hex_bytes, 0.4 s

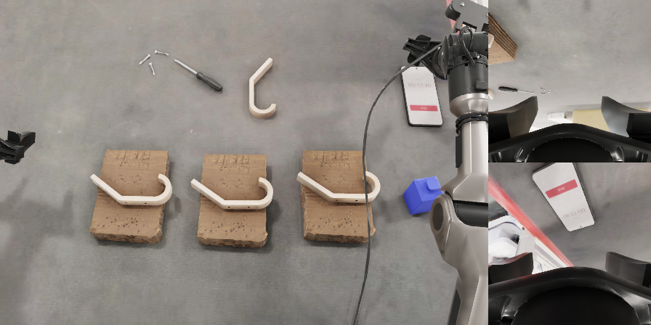R 390 704 590, 23 82 53, -90 -2 43, 85. L -422 704 431, 21 71 67, -96 2 29, 86. Camera 868, 0 88 47, 100 0 0

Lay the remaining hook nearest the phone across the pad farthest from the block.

8008008008008008000017FE7FE80A7F57F87F7000
